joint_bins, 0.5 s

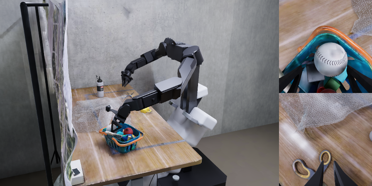R joints 9 68 11 -101 -55 25 35, 346 -372 117, 49 38 -78, 65 -76 3, 18. L joints 62 -38 -62 36 62 -32 -46, 631 382 118, 44 -23 -87, -46 -89 0, 85. Camera 947 1686 824, -32 -88 -34, -94 34 0

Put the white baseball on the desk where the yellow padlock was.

128 128 128 128 128 128 128 47 130 137 125 111 123 122 136 219
